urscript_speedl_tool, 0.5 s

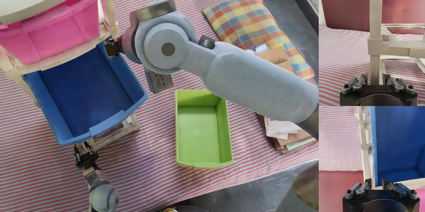R -117 552 414, -44 72 54, -85 -14 -50, 24. L -337 1109 321, -49 35 80, 85 1 52, 33. Camera 1241, 0 91 40, 100 0 0

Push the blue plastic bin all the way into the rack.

speedl(in_tool([0.081, 0.000, -0.058, 0.00, -0.09, -0.02]), a=5) # right
rq_move(194) # right
speedl(in_tool([0.000, 0.000, 0.000, 0.00, 0.00, 0.00]), a=5) # left
rq_move(171) # left
